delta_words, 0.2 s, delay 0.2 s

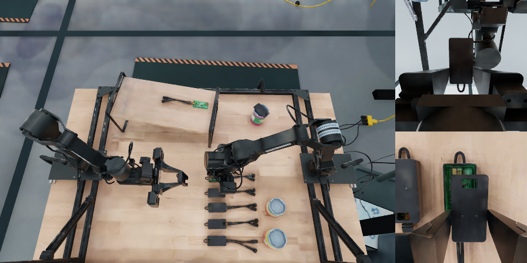R 108 988 274, -17 99 0, -1 0 100, 34. L -52 812 211, 100 -4 -4, 4 1 100, 35. Camera 1027, 1 91 42, 100 -1 0

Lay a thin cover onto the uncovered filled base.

R left 7 down 4 near 5 tipaway 0 close 34 L tipaway 0 close 35
